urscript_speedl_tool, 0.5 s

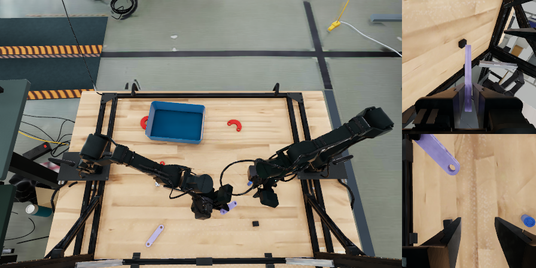R 210 921 167, -40 85 -34, 3 39 92, 34. L 95 907 104, 74 54 -40, 62 -77 13, 9. Camera 1036, 1 92 40, 100 -1 0

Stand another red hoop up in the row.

speedl(in_tool([0.014, 0.055, -0.008, 0.00, -0.03, 0.35]), a=5) # right
rq_move(128) # right
speedl(in_tool([0.000, -0.030, -0.043, 0.20, 0.25, 0.05]), a=5) # left
rq_move(255) # left
